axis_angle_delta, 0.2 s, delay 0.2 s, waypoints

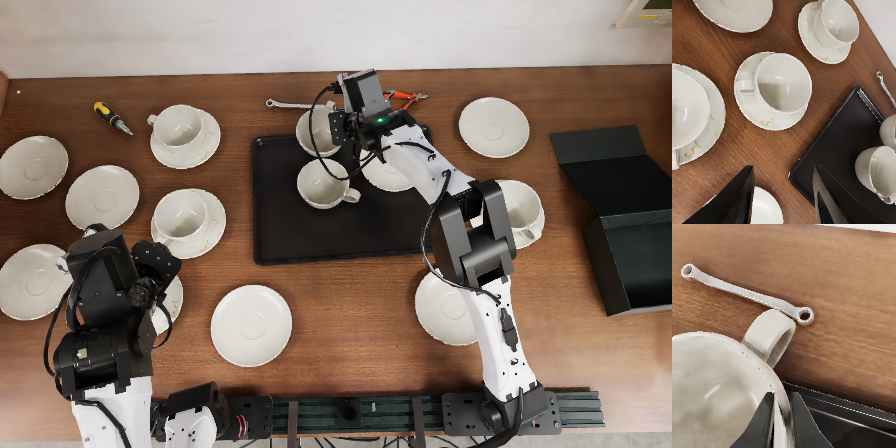R 579 16 70, 56 34 -75, 31 -93 -19, 9. L 237 308 240, 64 16 -75, 66 -61 43, 35. Camera 31 24 920, 35 1 -94, -2 -100 -1

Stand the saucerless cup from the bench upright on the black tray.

right position: -0.4 0.0 -0.8; rotation: 0.07 0.93 0.37 1.3; gripper: 0.0
left position: 0.0 0.0 0.0; rotation: 0.68 -0.53 0.51 0.3; gripper: 3.6
